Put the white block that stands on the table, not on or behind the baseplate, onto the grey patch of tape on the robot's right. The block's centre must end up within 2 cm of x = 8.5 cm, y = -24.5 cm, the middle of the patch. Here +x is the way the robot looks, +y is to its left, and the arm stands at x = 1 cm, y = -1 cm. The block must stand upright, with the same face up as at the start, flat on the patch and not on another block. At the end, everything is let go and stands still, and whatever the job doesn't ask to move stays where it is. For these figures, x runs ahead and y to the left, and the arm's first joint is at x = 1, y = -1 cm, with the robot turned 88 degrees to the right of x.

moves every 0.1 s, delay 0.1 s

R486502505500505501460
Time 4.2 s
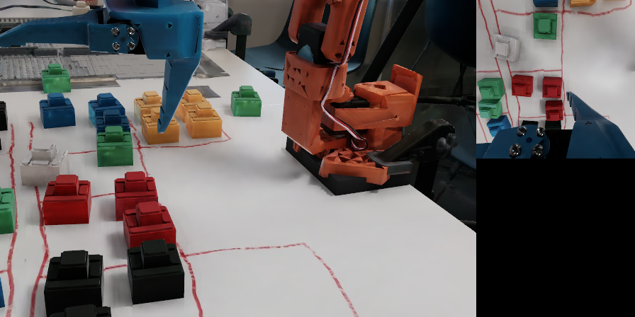C525 R484542347499600503596500528114

R473504510500509501460
R481503508500506500460
R485504506500505499463
R481504507500507500475
R481505508500507499487
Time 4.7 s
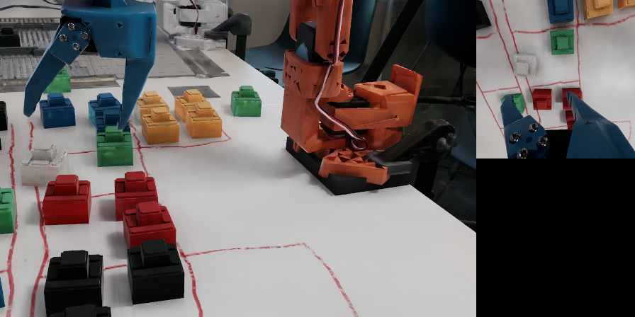C525 R474543351498600502599502516055

R485504506500505499500
R490504504500504498500
R493504504500503498500
R494503503500503498500
R495503502500503498500
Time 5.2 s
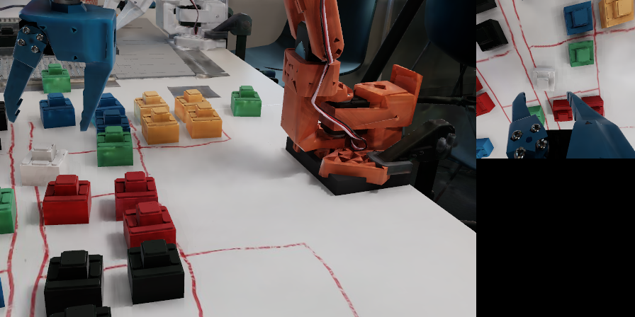C525 R466545353497600502600503508048

R495503502
R496503502500502499500
R495503502
R497502502500502499500
hold
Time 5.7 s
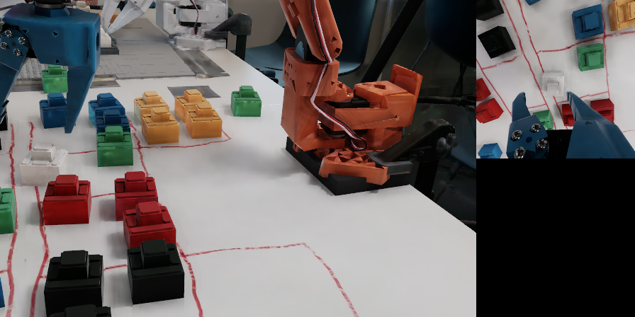C525 R463546354497600502600503505048

hold
hold
hold
hold
hold
